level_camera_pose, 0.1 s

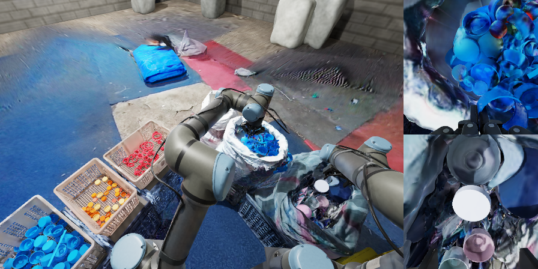R 701 840 431, 0 100 -1, 88 0 -48, 87. L 285 752 669, 0 100 0, 95 0 -32, 5. Camera 1606, 1 74 67, 100 -1 0
R675710358500600499588500452087 L571688417500600500595500468005

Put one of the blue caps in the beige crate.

R675702358500600500588500452088 L571688417500600500595500468000
